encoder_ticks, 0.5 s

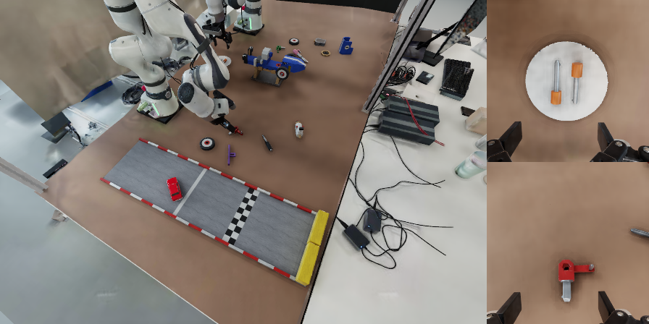R joints -44 6 34 -153 58 149 -136, 402 -514 68, 13 48 -87, 96 -28 -1, 88. L joints -30 23 -57 -132 29 134 -22, 26 36 103, 1 11 -99, -100 -7 -2, 87. Camera 846 -1128 869, -28 48 -83, 87 49 -2
1551,2119,2440,302,2710,3743,501,88,1702,2309,1398,549,2377,3571,1799,87

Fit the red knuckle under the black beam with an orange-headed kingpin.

1551,2119,2440,302,2710,3743,503,88,1667,2343,1444,538,2426,3618,1777,88
